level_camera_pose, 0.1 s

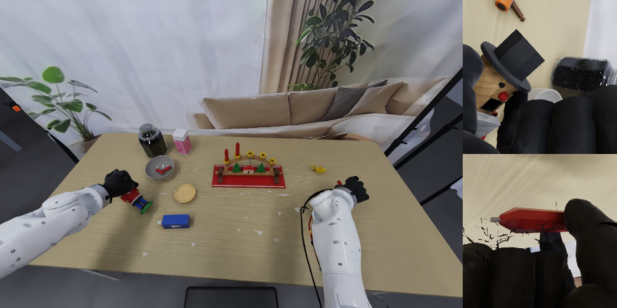R 459 646 396, 5 61 79, -100 8 0, 13, tips 14 -136 198, 21 -147 185, -4 -128 129, 4 -129 100, 23 -132 101. L -451 605 382, -52 81 26, 47 2 88, 33, tips -18 137 197, -6 174 189, -21 138 96, -6 135 87, 10 128 81. Camera 708, -1 74 68, 100 1 0
R615662349505561579400508500013t500500500i500500500m500500500r500500500l500500500 L387651345448581526547502588033t500500500i500500500m500500500r500500500l500500500

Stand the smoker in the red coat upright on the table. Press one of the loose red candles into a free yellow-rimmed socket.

R611657349503557582402519491000 L392648343438572532548502588000
